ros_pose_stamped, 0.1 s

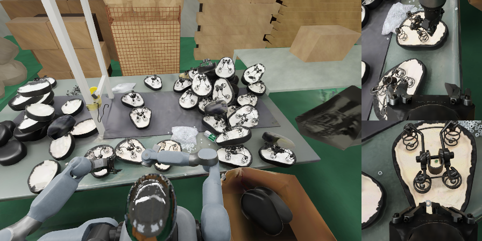R 541 67 96, 40 -8 -91, -41 -91 -10, 11. L 454 294 235, 49 -40 -77, -87 -19 -46, 76. Camera -128 -61 1224, 70 -4 -71, -3 -100 2
right_pose: {position: {x: 0.5413, y: 0.0665, z: 0.0961}, orientation: {x: -0.954, y: 0.215, z: -0.211, w: 0.005}}
right_gripper: {position: 0.0113}
left_pose: {position: {x: 0.4539, y: 0.2939, z: 0.2347}, orientation: {x: -0.692, y: 0.638, z: -0.338, w: 0.019}}
left_gripper: {position: 0.0756}

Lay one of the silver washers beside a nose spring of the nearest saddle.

right_pose: {position: {x: 0.5466, y: 0.0736, z: 0.0943}, orientation: {x: -0.952, y: 0.219, z: -0.214, w: 0.004}}
right_gripper: {position: 0.0000}
left_pose: {position: {x: 0.4538, y: 0.2939, z: 0.2345}, orientation: {x: -0.691, y: 0.638, z: -0.338, w: 0.020}}
left_gripper: {position: 0.0750}
